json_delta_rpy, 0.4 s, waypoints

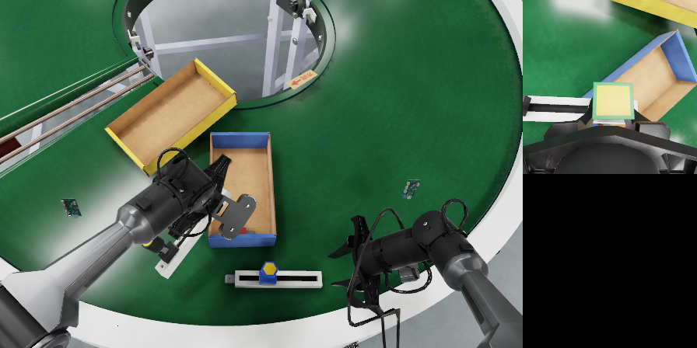R 216 -188 77, 1 54 -84, 100 1 2, 49. L 336 60 131, 33 -5 -94, 78 -55 30, 32. Camera -2 2 850, 48 -6 -88, -2 -100 5

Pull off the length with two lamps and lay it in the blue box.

{"right": {"position": {"x": 2.9, "y": 2.7, "z": 6.6}, "rotation": {"roll": 1.4, "pitch": 0.6, "yaw": -1.0}}, "left": {"position": {"x": 50.1, "y": -24.0, "z": 17.9}, "rotation": {"roll": -17.2, "pitch": 9.1, "yaw": 11.1}, "grip": 0.01}}
